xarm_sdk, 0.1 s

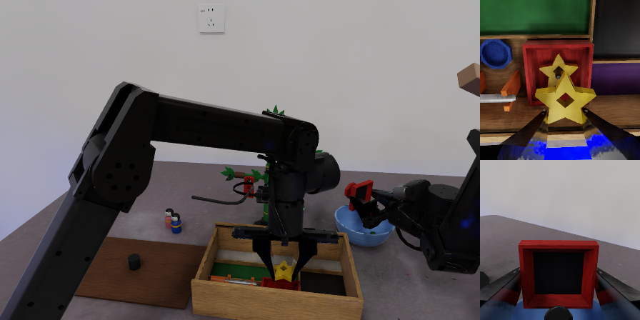R 519 -200 111, 76 65 0, 65 -76 1, 62. L 258 -23 85, -9 -2 -100, 4 -100 1, 28. Camera -195 -17 478, 92 14 -38, 15 -99 0
right.set_servo_cartesian([518.6, -199.5, 110.8, 101.2, -89.6, 119.3])
right.set_gripper_position(592)
left.set_servo_cartesian([257.5, -22.8, 85.4, 179.2, 5.2, 2.5])
left.set_gripper_position(271)

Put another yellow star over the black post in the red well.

right.set_servo_cartesian([518.5, -199.3, 111.0, 99.1, -89.6, 121.5])
right.set_gripper_position(496)
left.set_servo_cartesian([253.5, -19.7, 52.2, 180.4, 6.3, 3.6])
left.set_gripper_position(167)
